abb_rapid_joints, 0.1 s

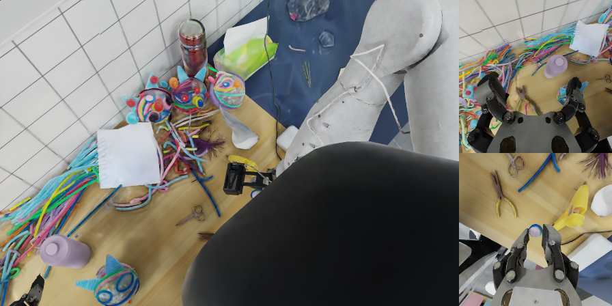R joints -147 61 101 -127 31 20 -9, 287 -181 93, 26 28 -92, 61 -79 -6, 26. L joints 88 -74 -111 -116 57 -26 -64, 456 343 236, 77 -23 -59, -28 -96 1, 120. Camera 164 27 1016, 26 -24 -94, -68 -74 0
T_ROB_R: MoveAbsJ [-146.8,60.8,100.5,-126.7,31.2,20.3,-9.2], vmax, fine, tool0;
T_ROB_R: g_MoveTo 26.1;
T_ROB_L: MoveAbsJ [87.9,-74.2,-111.2,-116.3,56.5,-25.5,-64.2], vmax, fine, tool0;
T_ROB_L: g_MoveTo 120.2;

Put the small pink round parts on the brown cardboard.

T_ROB_R: MoveAbsJ [-139.9,54.1,90.0,-125.5,28.7,14.6,-9.3], vmax, fine, tool0;
T_ROB_R: g_MoveTo 0.0;
